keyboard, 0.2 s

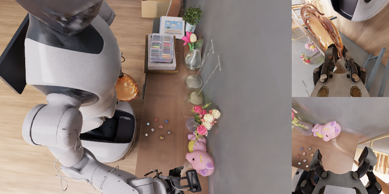R 175 744 -38, 76 63 12, 17 -2 -99, 121. L -199 998 678, 22 71 -67, -7 69 72, 8. Camera 972, 0 90 44, 100 0 0

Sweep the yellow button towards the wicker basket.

R> a11 f6 w13 k2 q6 j4 L> d6 f34 w2 e3 x8
